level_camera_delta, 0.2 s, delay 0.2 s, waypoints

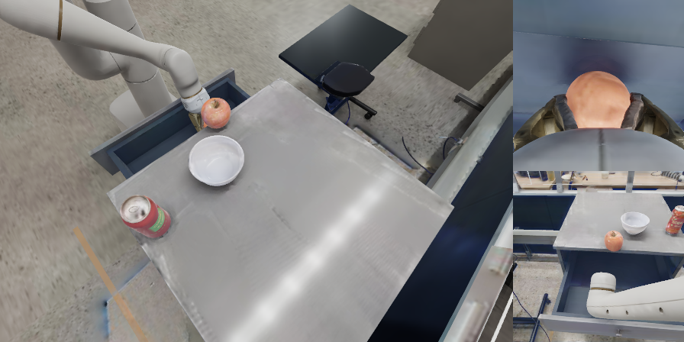R -170 744 572, 29 92 -26, 67 0 74, 71. Camera 545, 1 89 46, 100 -1 0

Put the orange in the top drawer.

R500501502500499500460
